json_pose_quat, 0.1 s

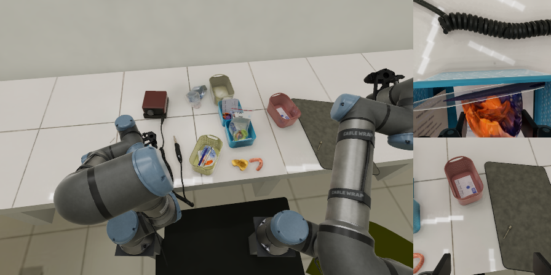R 371 -542 408, 46 0 -89, 0 -100 0, 88. L 342 317 33, -6 -4 -100, -88 -46 7, 61. Camera -159 9 1040, 54 -1 -84, 0 -100 1
{"right": {"position": [0.371, -0.542, 0.408], "rotation": [0.001, 0.972, -0.001, 0.236], "gripper": 0.088}, "left": {"position": [0.342, 0.317, 0.033], "rotation": [0.032, 0.855, -0.518, -0.018], "gripper": 0.061}}

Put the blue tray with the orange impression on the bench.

{"left": {"position": [0.340, 0.308, 0.102], "rotation": [0.031, 0.853, -0.520, -0.018], "gripper": 0.021}}
